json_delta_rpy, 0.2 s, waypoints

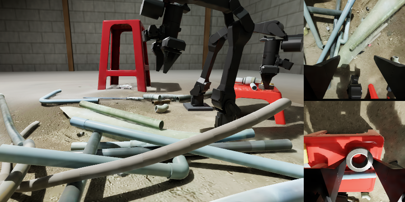R -231 55 169, 1 -1 -100, 50 86 0, 56. L 252 239 254, 21 4 -98, 18 -98 0, 85. Camera 310 861 284, -4 -98 -22, -100 4 0

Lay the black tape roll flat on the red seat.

{"right": {"position": {"x": 0.2, "y": 0.8, "z": 1.2}, "grip": 0.89}, "left": {"position": {"x": 0.0, "y": 0.2, "z": -0.1}, "grip": 1.00}}
